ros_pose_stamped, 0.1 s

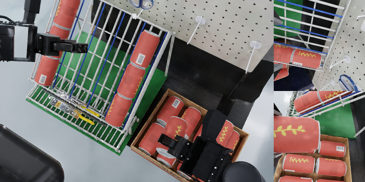R 373 -154 249, 20 48 -85, 11 -87 -47, 63. L 468 217 359, 65 -54 -53, -17 -79 59, 71. Camera 140 -177 1111, 35 21 -91, 51 -86 0
right_pose: {position: {x: 0.3732, y: -0.1543, z: 0.2492}, orientation: {x: -0.962, y: -0.028, z: -0.113, w: 0.249}}
right_gripper: {position: 0.0631}
left_pose: {position: {x: 0.4676, y: 0.2175, z: 0.3593}, orientation: {x: 0.875, y: 0.037, z: 0.358, w: 0.324}}
left_gripper: {position: 0.0707}

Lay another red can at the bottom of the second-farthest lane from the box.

right_pose: {position: {x: 0.3751, y: -0.1001, z: 0.2758}, orientation: {x: -0.932, y: -0.049, z: -0.103, w: 0.343}}
right_gripper: {position: 0.0228}
left_pose: {position: {x: 0.4404, y: 0.1731, z: 0.3522}, orientation: {x: 0.858, y: 0.057, z: 0.289, w: 0.421}}
left_gripper: {position: 0.0704}
